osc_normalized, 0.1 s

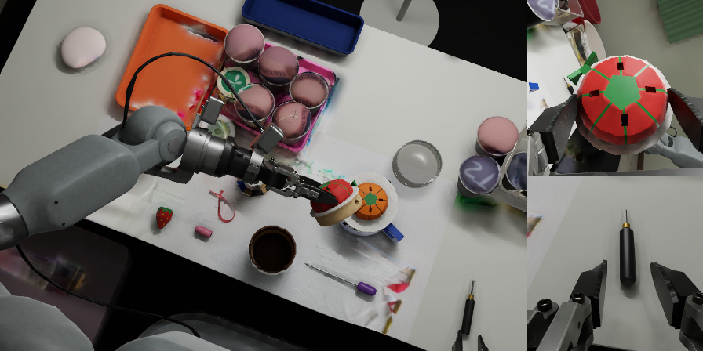R 232 -342 41, 81 12 -58, 15 -99 0, 39. L 347 5 269, 4 -98 -19, -31 -19 93, 72. Camera 141 41 1317, 19 7 -98, 36 -93 0

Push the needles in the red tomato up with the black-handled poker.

[0.040, 0.005, -0.035, 0.000, 0.000, 0.000, 0.23, 0.000, 0.000, 0.000, 0.000, 0.000, 0.000, 0.38]
